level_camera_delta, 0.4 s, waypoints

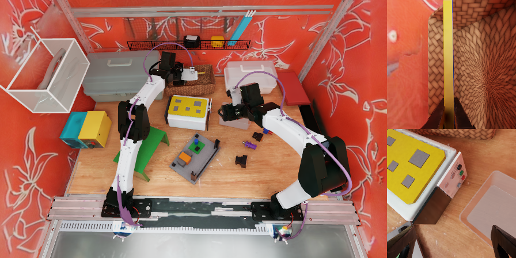R 131 700 509, -44 71 54, 88 23 41, 69. L -49 715 757, 48 58 65, 5 73 -68, 7. Camera 845, -2 86 51, 100 2 0

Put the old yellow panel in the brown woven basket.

R430502547481563493501 L491533508498499502493
